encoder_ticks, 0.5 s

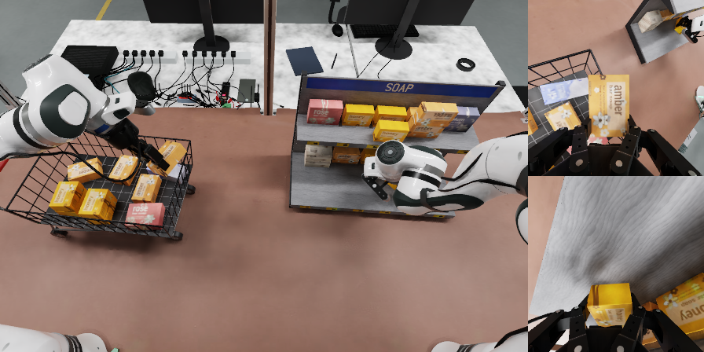R joints 12 22 0 -125 -57 146 -63, 583 -470 66, 28 -41 -87, 83 56 1, 64. L joints -8 -10 -6 -127 -29 117 29, 471 314 314, -5 -43 -90, -49 -77 40, 58. Camera -6 10 1011, 54 1 -84, 2 -100 0
2186,2298,2050,623,1401,3705,1336,64,1955,1933,1979,603,1715,3381,2380,58

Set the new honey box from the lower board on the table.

2195,2227,2073,557,1412,3678,1350,24,1955,1933,1979,603,1715,3381,2380,18
